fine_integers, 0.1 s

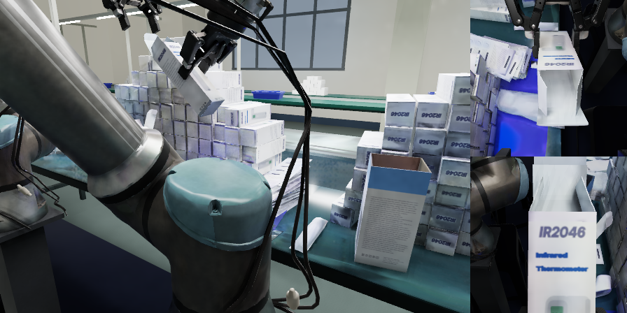R 261 -45 336, -1 69 -72, 100 2 1, 48. L 258 98 428, 0 -35 -94, -100 -1 0, 81. Camera -245 -486 347, 80 53 -29, 55 -84 0
26118,-4482,33635,-17473,-17976,-7179,4802,25804,9845,42805,20357,-20205,3656,8127

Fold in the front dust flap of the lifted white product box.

26008,-4491,33926,-17655,-17596,-7297,4703,25821,9850,42802,20361,-20204,3664,8190
